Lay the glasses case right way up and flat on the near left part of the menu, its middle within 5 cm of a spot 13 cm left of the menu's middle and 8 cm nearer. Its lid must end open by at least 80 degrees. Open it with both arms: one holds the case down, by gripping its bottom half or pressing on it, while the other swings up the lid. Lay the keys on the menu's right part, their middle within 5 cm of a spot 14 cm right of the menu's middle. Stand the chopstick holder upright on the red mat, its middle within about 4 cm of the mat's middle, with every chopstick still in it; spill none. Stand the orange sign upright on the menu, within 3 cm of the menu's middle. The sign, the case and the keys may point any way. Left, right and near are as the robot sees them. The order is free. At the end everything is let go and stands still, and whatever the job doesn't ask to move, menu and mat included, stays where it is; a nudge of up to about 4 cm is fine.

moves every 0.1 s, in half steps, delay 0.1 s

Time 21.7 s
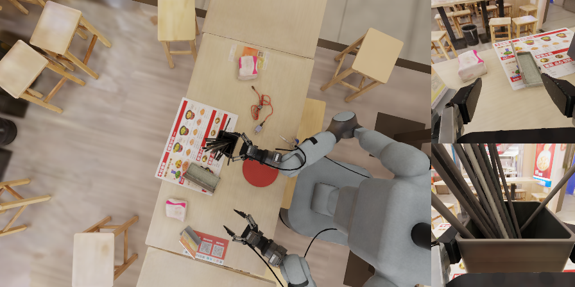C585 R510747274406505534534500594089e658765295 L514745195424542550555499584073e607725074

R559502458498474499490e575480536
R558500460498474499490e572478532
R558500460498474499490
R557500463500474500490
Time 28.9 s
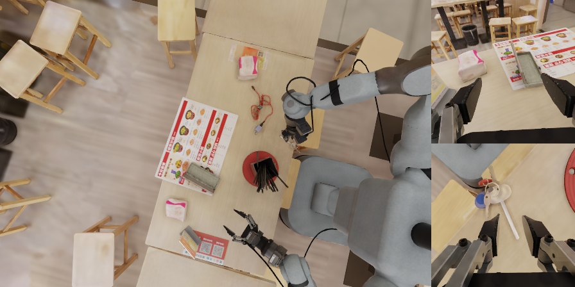C585 R590775279516594470412500452031e639640311 L514745195424542550555499584073e607725074

R513544489
R511548490e487534519
R508540494e491532520
R504530493
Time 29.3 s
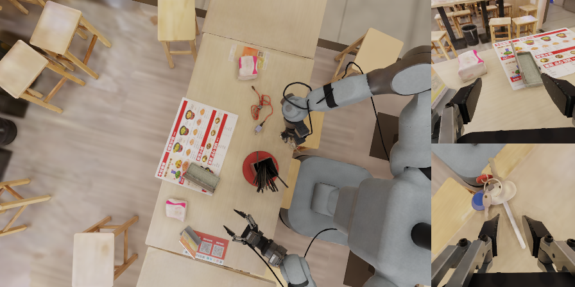C585 R592783278516594471412500452031e636644313 L514745195424542550555499584073e607725074

R499514498498500499469
R500500500
R500500500500500500512
R499504498500502500526
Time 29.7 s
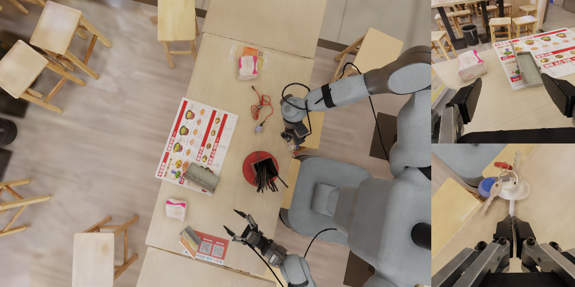C585 R592785278517594471412500452010e635646314 L514745195424542550555499584073e607725074

R501502498500500500520
R502502501500500500506
R502502501
hold
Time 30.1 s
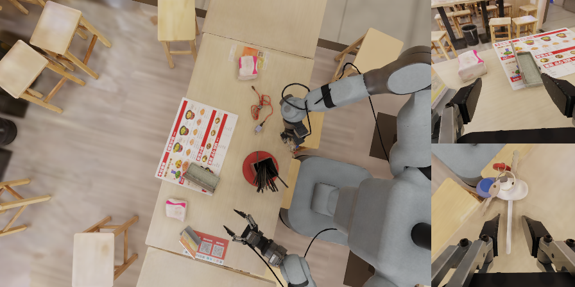C585 R592785277516594470412500452030e635646314 L514745195424542550555499584073e607725074

hold
hold
hold
R502502501500500500470
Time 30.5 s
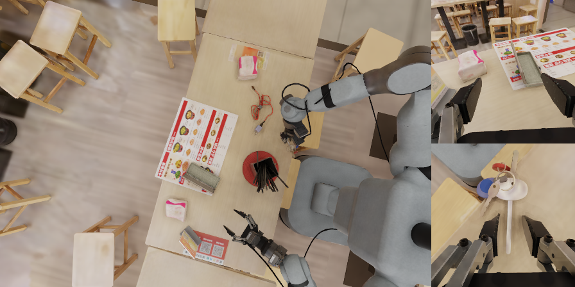C585 R592785277516594470412500452030e635646314 L514745195424542550555499584073e607725074

R502504501498500499470
R502504499498500499481
hold
R500480500
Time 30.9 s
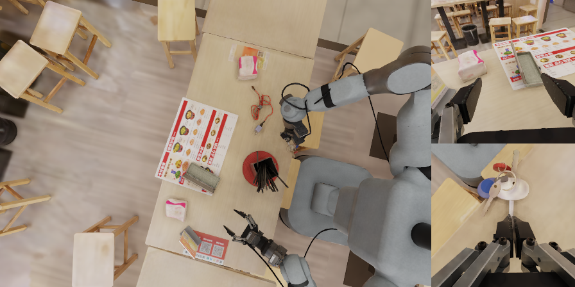C585 R592785278517594470412500452006e636646314 L514745195424542550555499584073e607725074

R500460500
R499432498
R501416498e556468500
R496424499e553478504
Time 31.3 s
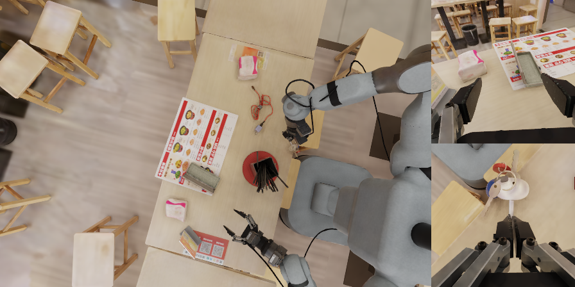C585 R593776278518594470412501452006e640642313 L514745195424542550555499584073e607725074

R493438496
R497466497
R499488498
hold
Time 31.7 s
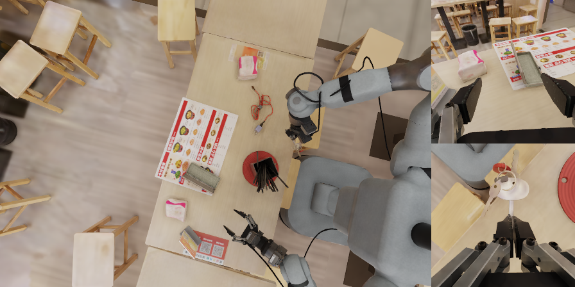C585 R592766278517594470412500452006e647639313 L514745195424542550555499584073e607725074

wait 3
R484494506498508501496
R467490516496516501495
R449486530496524501496
R441484534495528503495
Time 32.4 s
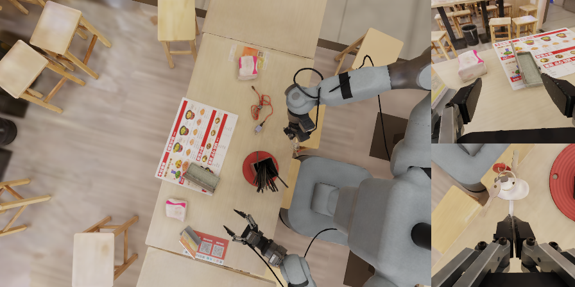C585 R588764279514593466409499459006e647640314 L514745195424542550555499584073e607725074

R436484537495528503496e500522516
R438484537493528502495e495524517
R436482533493528502495
R435482535495528503495
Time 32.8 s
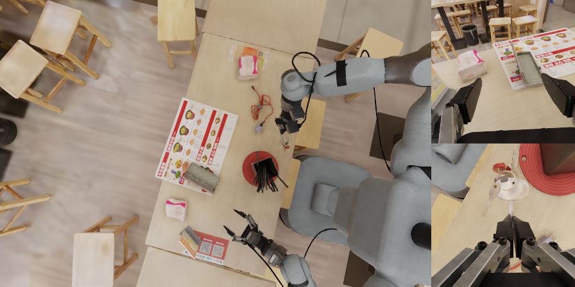C585 R576760285506591460402496478006e646643316 L514745195424542550555499584073e607725074

R435484535495528503495
R436486533495528503495
R434490532495528503495
R434492530493528502495
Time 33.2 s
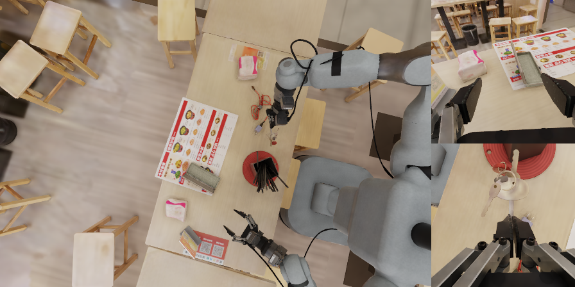C585 R563757291495589455400494499006e643645317 L514745195424542550555499584073e607725074

R435496528493530502495
R433498528494530500495
R431500525493528502495
R432502523495528503496
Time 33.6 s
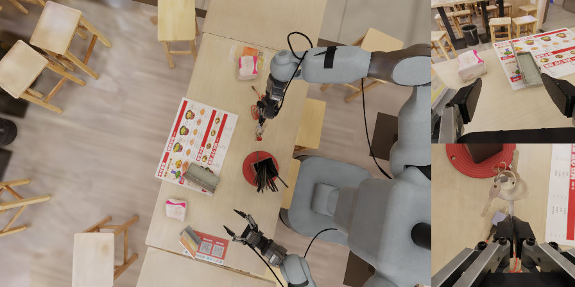C585 R550756296485587453402494520006e639649318 L514745195424542550555499584073e607725074

R432508521495530503495
R429510518493528502496
R431514517494528500495
R431516517495528503495
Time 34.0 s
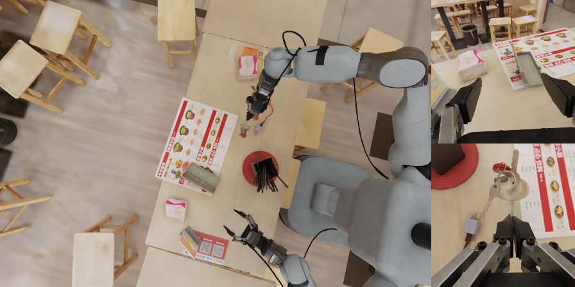C585 R536757300473584453409494541006e633654318 L514745195424542550555499584073e607725074

R433518511495526503495
R435524510494526500495
R434526507493526502495
R436528508495526503495
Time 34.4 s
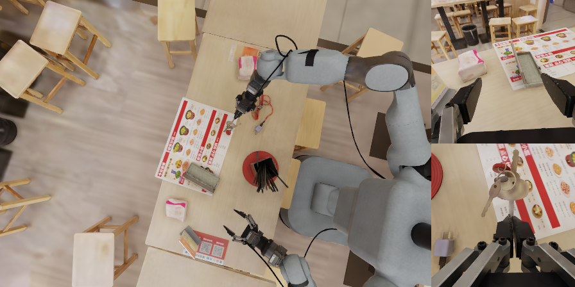C585 R522761302463581455419495558006e627659317 L514745195424542550555499584073e607725074

R436528506496526501495
R435526503494526500495
R436526506493526502495
R436528508493526502495
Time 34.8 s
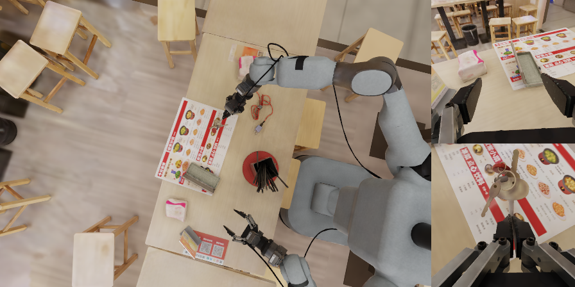C585 R509766303454579460432498573006e621665315 L514745195424542550555499584073e607725074

R441532511496524501495
R444536516496522501495
R465544530498514501495
R482552543500508500495
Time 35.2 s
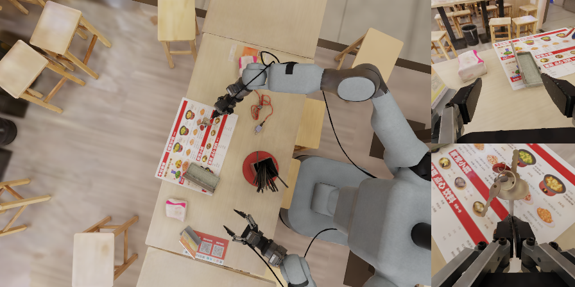C585 R497773306447577465445500583006e615672313 L514745195424542550555499584073e607725074

R494548548
R497544543
R497532526
R501530513
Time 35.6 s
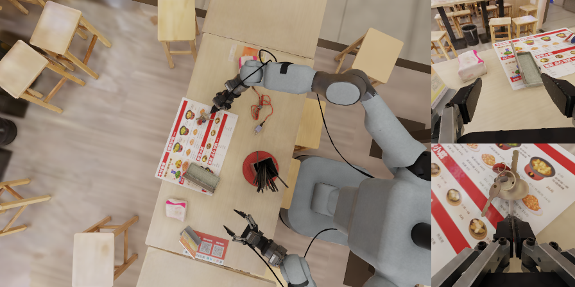C585 R495781314445576466447500585006e612681313 L514745195424542550555499584073e607725074

R506526502501500498525
R504516499501500498525
R502506499500500500520
R502504499500500500506
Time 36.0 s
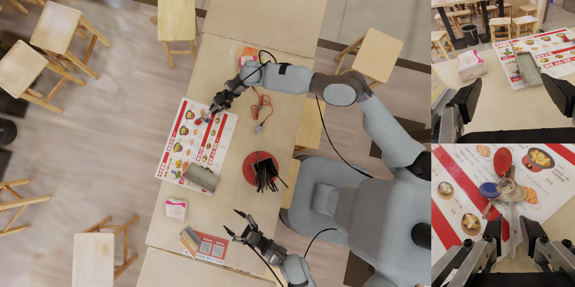C585 R496784315445576466447500585027e611683313 L514745195424542550555499584073e607725074

R502480499
R502454501
R509416515
R519398524
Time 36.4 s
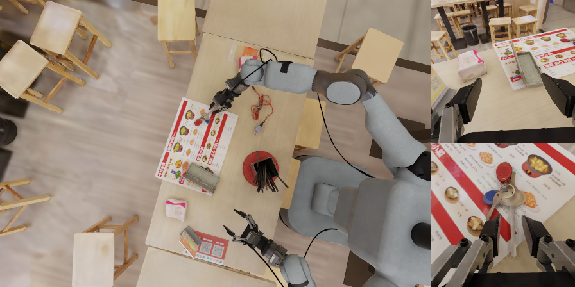C585 R497778315446577466447501585030e613679314 L514745195424542550555499584073e607725074

R526394534
R532398535
R528420534
R521436528
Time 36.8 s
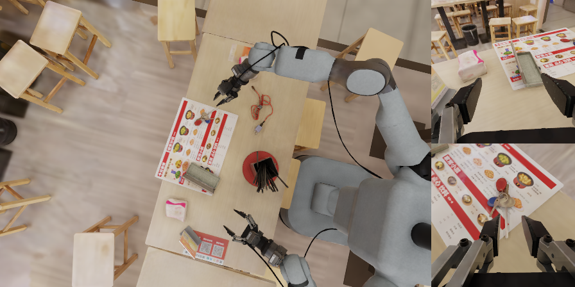C585 R503756322445576466447500585030e622667317 L514745195424542550555499584073e607725074

R513470512
R503490505
hold
hold
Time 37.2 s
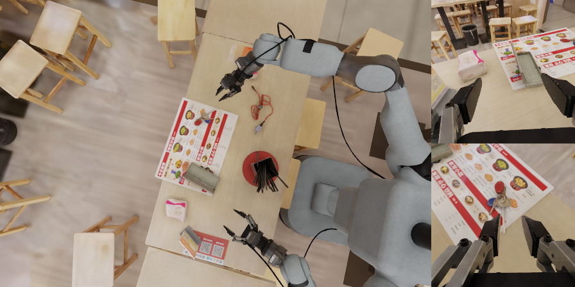C585 R504752324445576466447500585030e624664318 L514745195424542550555499584073e608725074

hold
L495500495e502500499
L478500480e512500495
L455502457502498501500e523498490
L435504431e533496484
L427506410e538492481
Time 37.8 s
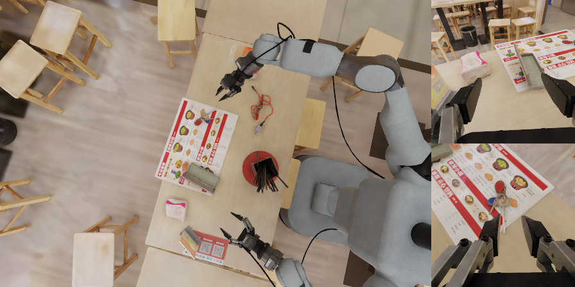C585 R504752324445576466447500585030e624664318 L508744190425541552556498583073e612725072

L423506391e542488480
L428504380e545484479
L438502376e542482480
L449498381498498501500e536480483
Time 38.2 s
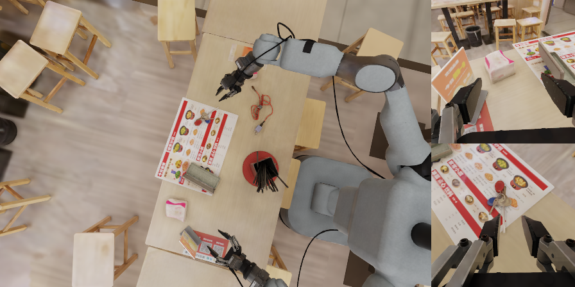C585 R504752324445576466447500585030e624664318 L496745172425541552556498583073e618723069

L460496394e529482485
L473496416496498499500e521484489
L485496448e510490494
L492498475e505496497
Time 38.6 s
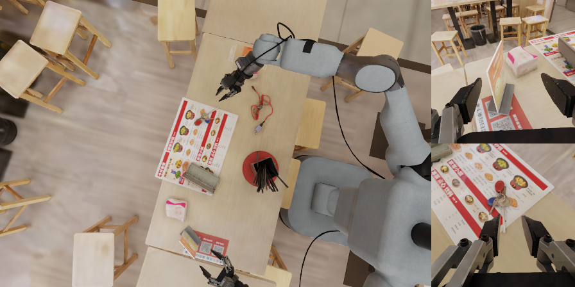C585 R504752324445576466447500585030e624664318 L490744155425542551556499583073e624720067

L496502491
L499502498
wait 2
L481512503
L463522509
